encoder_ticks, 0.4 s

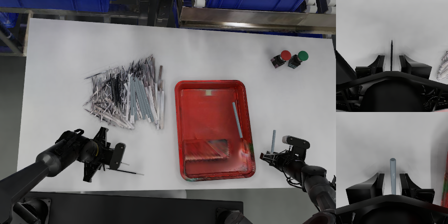R joints -46 97 -35 34 22 -67, 230 -471 18, 34 -4 -94, 17 99 1, 25. L joints -37 95 -38 -20 37 82, 179 120 18, -6 -20 -98, 98 -19 -2, 28. Camera 149 23 863, 23 -12 -97, 7 -99 14
1525,3155,1652,2432,2293,1287,25,1628,3126,1611,1820,2474,2979,28

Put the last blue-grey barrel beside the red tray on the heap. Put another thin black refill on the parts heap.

1534,3165,1673,2480,2267,1237,25,1624,3144,1635,1806,2438,3001,28
